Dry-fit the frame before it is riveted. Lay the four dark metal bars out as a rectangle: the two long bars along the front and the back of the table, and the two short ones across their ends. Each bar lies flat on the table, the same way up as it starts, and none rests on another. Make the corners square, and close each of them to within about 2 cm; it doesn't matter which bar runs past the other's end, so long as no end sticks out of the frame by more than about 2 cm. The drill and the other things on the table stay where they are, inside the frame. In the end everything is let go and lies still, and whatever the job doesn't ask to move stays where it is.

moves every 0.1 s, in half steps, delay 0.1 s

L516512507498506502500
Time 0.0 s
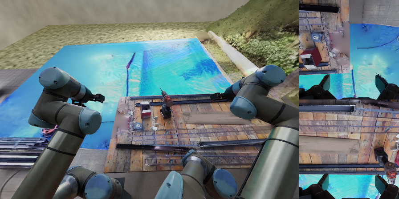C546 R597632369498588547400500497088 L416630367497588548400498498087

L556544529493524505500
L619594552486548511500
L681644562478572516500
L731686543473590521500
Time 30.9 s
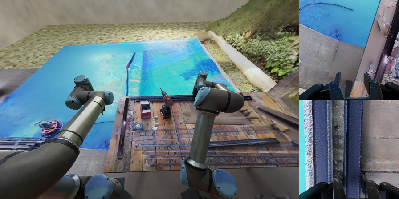C546 R612732467500600499502499400034 L401683382500600500594501534048

R501456504
R501458504
R501460504
R501474504
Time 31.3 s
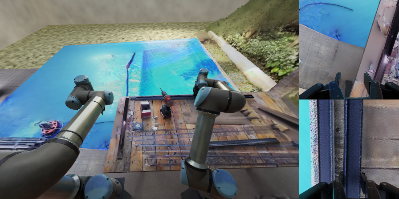C546 R612726467500600499502499400034 L401683382500600500594501534048

R501484504
R501490504
R501490504
R501492504
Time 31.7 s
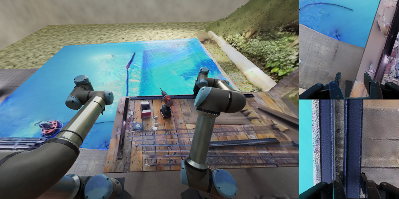C546 R612724467500600499502499400034 L401683382500600500594501534048

R500496502
hold
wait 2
R500484502
R501444508500504500490
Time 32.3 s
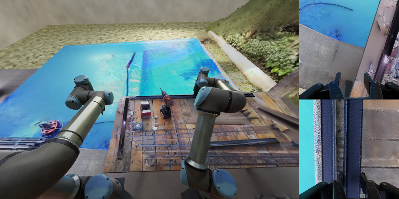C546 R612723467500600500502500400034 L401683382500600500594501534048

R503388516500508500490
R501336516500510500490
R495302507500512500490
R488286492500512500490
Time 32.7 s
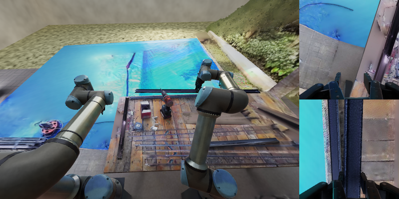C546 R612701469500600499497499400034 L401683382500600500594501534048

R484288476502512500490
R482308465500510500490
R483344462500510500490
R487400474500506500490
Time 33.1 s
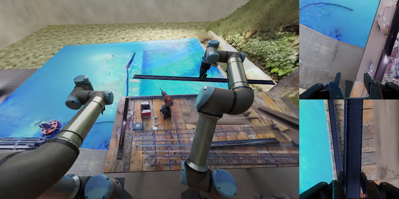C546 R610664465500600500490500401034 L401683382500600500594501534048

R494456487
R497490496
hold
hold
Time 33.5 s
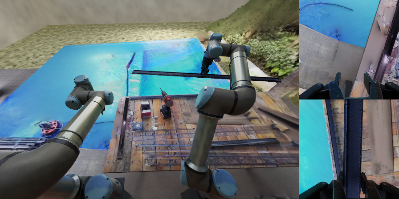C546 R609655463500600500488500401034 L401683382500600500594501534048

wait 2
R502500498
R508498490
R518496477
R530496462
R538494449500498500490
R544494436
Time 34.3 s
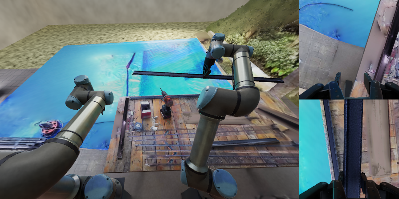C546 R612654458500600500488500401034 L401683382500600500594501534048

R547494421
R549498406500498500490
R549504394500496500490
R547510382
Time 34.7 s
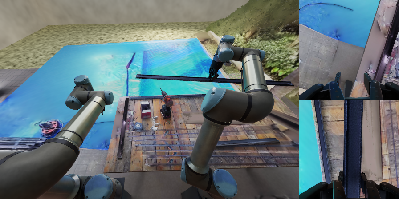C546 R620653443500600500490500400034 L401683382500600500594501534048

R543516371500496500490
R535524360
R525534352500494500490
R516546345
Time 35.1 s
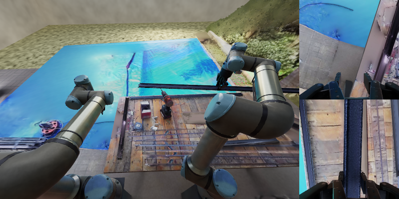C546 R627657419500600500493500400034 L401683382500600500594501534048

R507554342500494502490
R497564342
R485574342500494500490
R475584346
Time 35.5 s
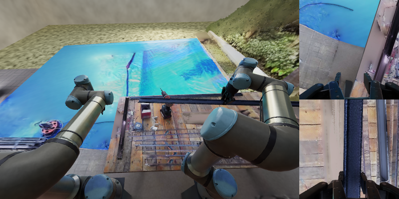C546 R628666390500600500496500400034 L401683382500600500594501534048

R468592351500494500490
R461598359
R455602368500496500490
R450608377500496500490
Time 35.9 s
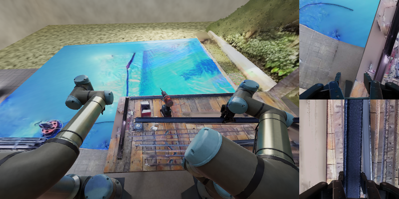C546 R621683363500600500499500400034 L401683382500600500594501534048

R450608387
R448606399500496500490
R448602414
R452596425
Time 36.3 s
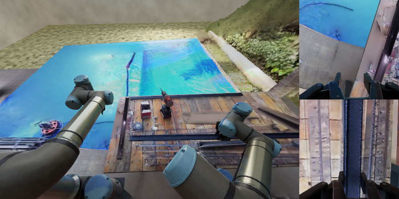C546 R612702343500600500502500400034 L401683382500600500594501534048

R458588436500498500490
R462576448
R468562459
R477546472498498500490
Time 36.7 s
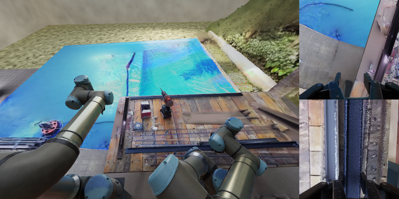C546 R604717332500600500503500400034 L401683382500600500594501534048

R487528484
R495514493
R497506496
hold
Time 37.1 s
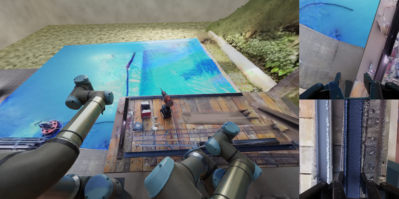C546 R602722329500600500504500400034 L401683382500600500594501534048

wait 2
R500514498
R498526498
R498534498
R498534498
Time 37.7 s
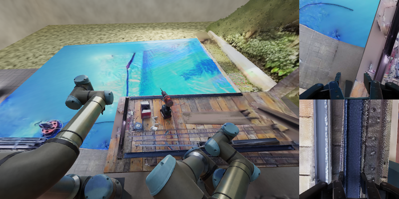C546 R602725329501600500504500400034 L401683382500600500594501534048

R498534498
R498534498
R498528500
R498520500
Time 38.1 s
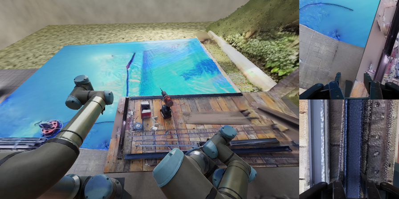C546 R602731329501600500504500400034 L401683382500600500594501534048

R498514500
R498508498
R498506498
R498502498500502502514
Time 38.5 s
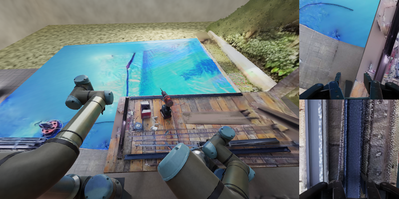C546 R601733329500600500504500400034 L401683382500600500594501534048

R498502498500502502511
R498502500500502500511
R498502500500500500507
hold
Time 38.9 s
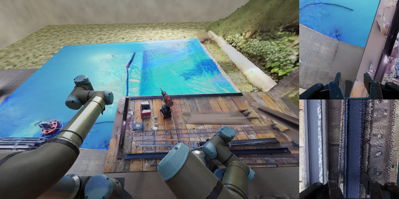C546 R601733329500600500503500400045 L401683382500600500594501534048

hold
hold
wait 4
R500488500
R500476500
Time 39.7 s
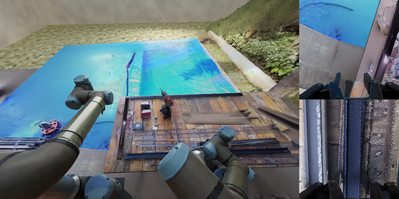C546 R601733328500600500503500400045 L401683382500600500594501534048

R502464502
R502464502
R502466502
R502466500
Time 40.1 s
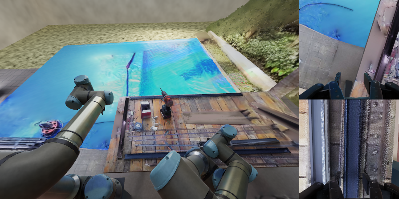C546 R601728328500600500503500400045 L401683382500600500594501534048

R502470500
R502468502500500500521
R502468502500500500521
R502470502500500500521
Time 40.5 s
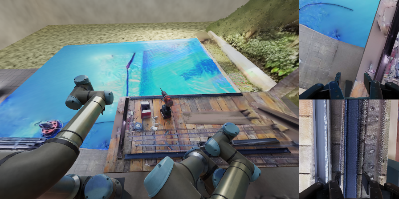C546 R601721328500600500503500400056 L401683382500600500594501534048

R500484500500500500509
R502494502
hold
hold
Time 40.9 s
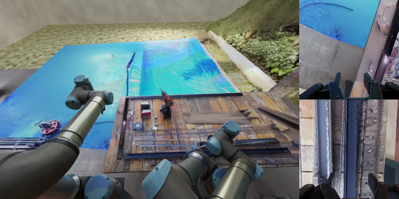C546 R601719329500600500503500400065 L401683382500600500594501534048

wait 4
R507496503
R527488514
R559476526
R592468541500498500500
R622468550
R646476556
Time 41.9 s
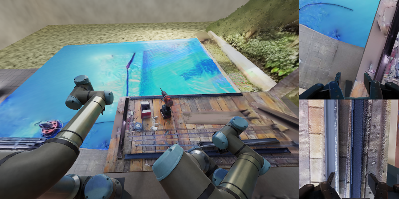C546 R613715334500600500504500400065 L401683382500600500594501534048

R664490555
R673506549500498500500
R674522541
R664536530
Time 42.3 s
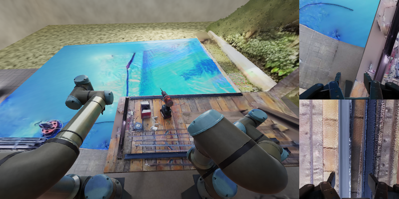C546 R643713344500600500505500400065 L401683382500600500594501534048

R642542520
R610540511500498500500
R568526506
R529512503
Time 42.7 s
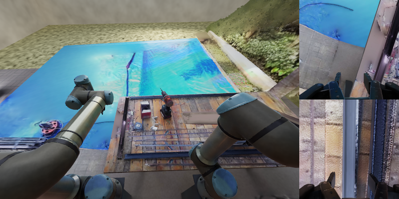C546 R667720348500600500505500400065 L401683382500600500594501534048

R506502501
hold
hold
hold
R500512500500500500485
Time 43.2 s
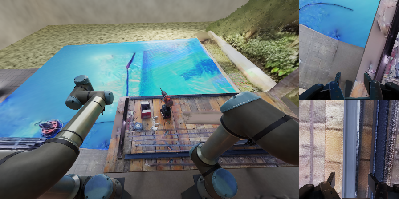C546 R670721348500600500506500400065 L401683382500600500594501534048

R500524500500500500485
R498536500500500500485
R496536501
R496534501
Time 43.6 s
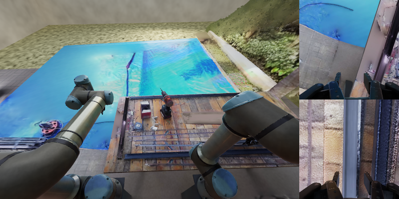C546 R670725348500600500506500400050 L401683382500600500594501534048

R496534503
R496534503
R496526503
R496518501
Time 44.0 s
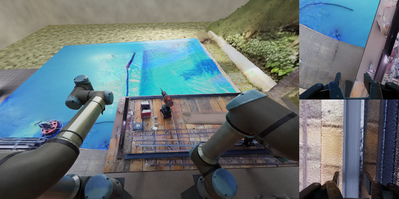C546 R670731348500600500506500400050 L401683382500600500594501534048

R498512500
R498512500
R498508500
R496504501500500500460
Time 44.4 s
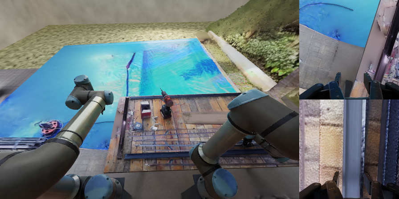C546 R670733348500600500506500400050 L401683382500600500594501534048

R496500501500500500460
R498498500500500500460
R498498500500500500465
R498496500500500500465
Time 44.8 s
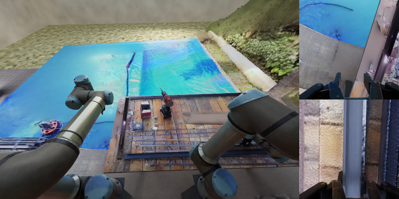C546 R669733348500600500506500400035 L401683382500600500594501534048

R500496500500500500465
R500496500
R500496500
R503486504
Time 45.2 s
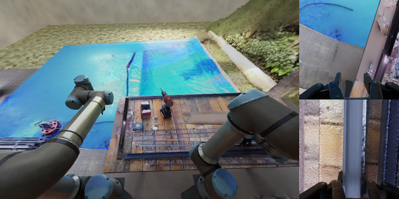C546 R669733348500600500506500400035 L401683382500600500594501534048

R503476508
R504468511
R502468512
R502468512
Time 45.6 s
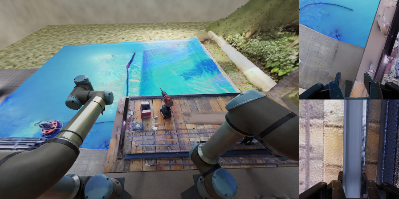C546 R670729350500600500506500400035 L401683382500600500594501534048

R504468511
R504468513
R504476510
R501486506
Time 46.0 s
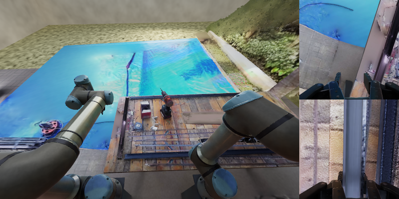C546 R670723352500600500506500400035 L401683382500600500594501534048

R500496502
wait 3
R505498503500502500490
R518496509500506500490
R540492519500514500490
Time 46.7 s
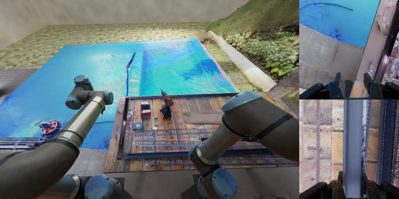C546 R671722353500600500505500400035 L401683382500600500594501534048

R560488532500522502490
R581484543500530502490
R594482553498536502490
R608482560498542500490
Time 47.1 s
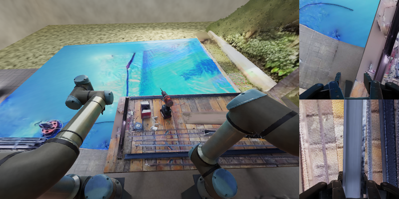C546 R683719359500600500490500400035 L401683382500600500594501534048

R619482567498546500490
R626486571500550500490
R631488577500552500490
R629494579500556500490
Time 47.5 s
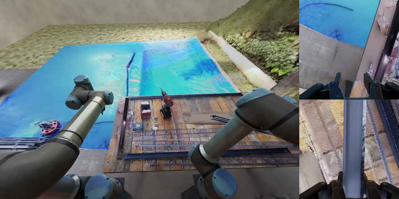C546 R705715371500600500461500408035 L401683382500600500594501534048

R629498579500558500490
R625504578500560500490
R619508577498558500490
R610514574498558502490
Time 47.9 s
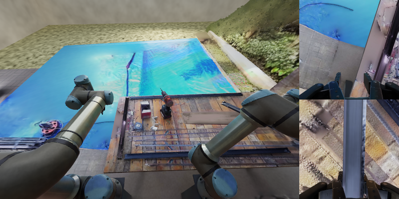C546 R729714386501600500430500428035 L401683382500600500594501534048

R599518570500556502490
R590522564500556500490
R577526560500552500490
R568530551498550500490
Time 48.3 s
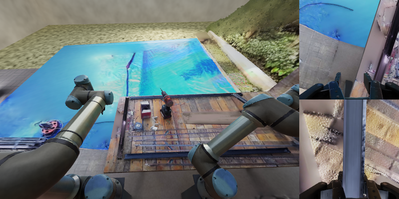C546 R747716399500600500410500457035 L401683382500600500594501534048

R557528545500544502490
R545528539500540500490
R536526530500534500490
R526524524500528500490
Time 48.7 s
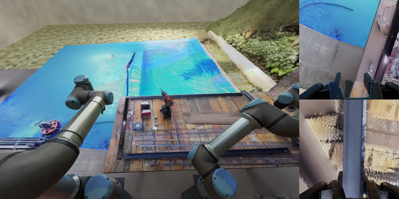C546 R757721407500600500401500484035 L401683382500600500594501534048

R519518517500520502490
R510514510500512502490
R503508506
R498508500
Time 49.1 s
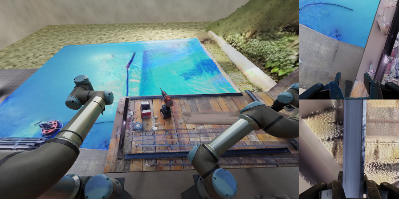C546 R761723410500600500400500496035 L401683382500600500594501534048

R498506500
R498506498
hold
hold
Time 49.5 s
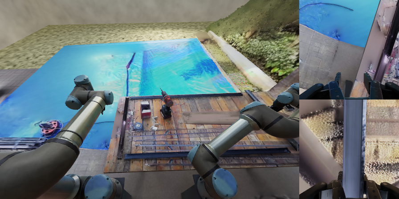C546 R760724410500600500400500496035 L401683382500600500594501534048

hold
hold
R500514500
R500524500
R500534500
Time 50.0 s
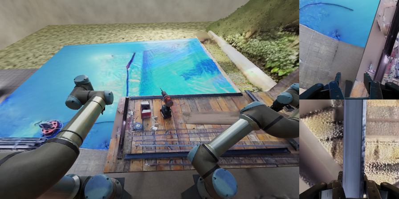C546 R761724410500600500400500496035 L401683382500600500594501534048

R500536500
R500536500
R500530500
R498524498
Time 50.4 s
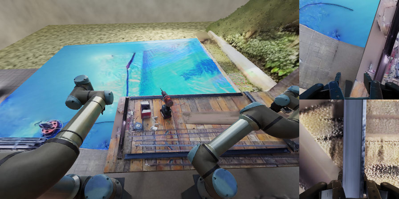C546 R761730410500600500400500496035 L401683382500600500594501534048

R500516500
R500512500
R500506500
R500504500500500500514
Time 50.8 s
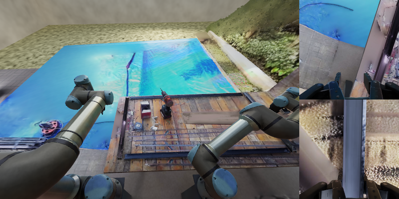C546 R761733410500600500400500496035 L401683382500600500594501534048

R500502500500500500513
R500498500500500498513
R500500500500500500510
hold
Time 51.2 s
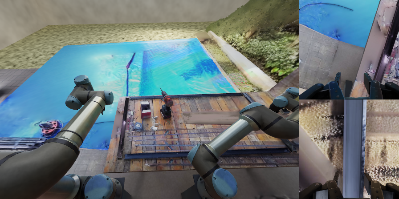C546 R760734410500600500400500496048 L401683382500600500594501534048

R502494500
R500504498
R500504498
hold
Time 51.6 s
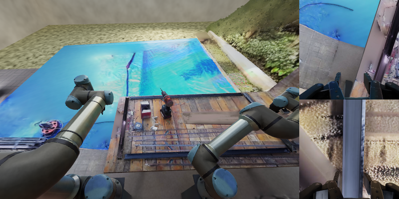C546 R760733410500600500400500496048 L401683382500600500594501534048

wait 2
R500490500
R500478500
R500466500
R502460500
R502456500
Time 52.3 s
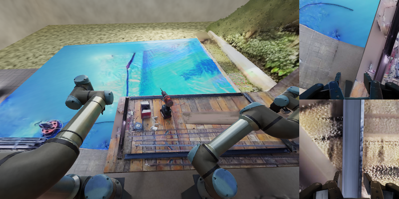C546 R760731410499600500400499496048 L401683382500600500594501534048

R502462500
R502462502
R502462502
R502464502
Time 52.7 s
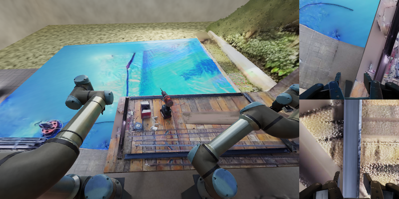C546 R760724410499600500400499496048 L401683382500600500594501534048

R500474502
R500484502
R500490500
R500490502
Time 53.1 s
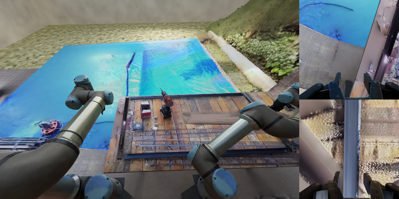C546 R760722410499600500400499496048 L401683382500600500594501534048

R500492502
R500492502
R500494500
hold
